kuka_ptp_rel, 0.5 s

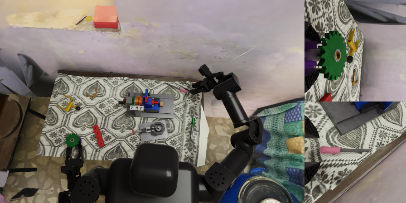R joints -63 -45 57 -77 -25 52 68, 552 -225 92, 6 56 -82, 85 -46 -25, 41. L joints -110 157 -165 -103 37 -44 0, 164 479 36, 95 22 -20, 23 -97 1, 43. Camera 68 15 1243, 32 1 -95, 6 -100 1

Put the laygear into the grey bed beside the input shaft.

R: GRIP(40.2)
L: PTP_REL {A1 -1.63, A2 1.09, A3 1.40, A4 -0.64, A5 -0.58, A6 2.86, A7 -0.81}
L: GRIP(0.0)
